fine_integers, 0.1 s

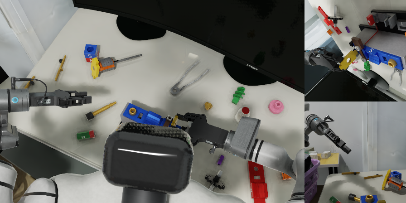R 280 -50 164, 32 91 -25, 94 -33 -1, 32. L 299 205 219, 34 -86 -39, 56 51 -65, 36. Camera -44 -20 981, 42 5 -91, 13 -99 0
28040,-5000,16377,-16717,-11776,-12826,3158,29893,20454,21869,4508,21566,-12233,3633

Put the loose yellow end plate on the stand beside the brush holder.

28050,-5008,16410,-16709,-11839,-12853,0,29910,20478,21848,4511,21562,-12231,3655
